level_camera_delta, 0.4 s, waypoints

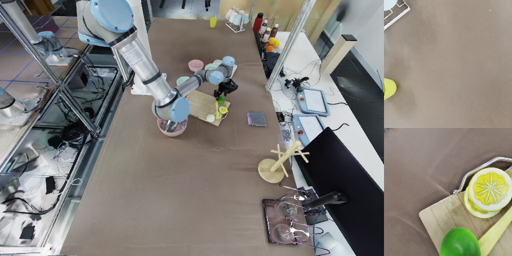R 225 942 928, 0 100 0, -82 0 -57, 75. L 163 738 1928, 11 99 3, -25 6 -97, 88. Camera 1009, 1 82 57, 100 -1 0

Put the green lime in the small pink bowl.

R499525499500500500499
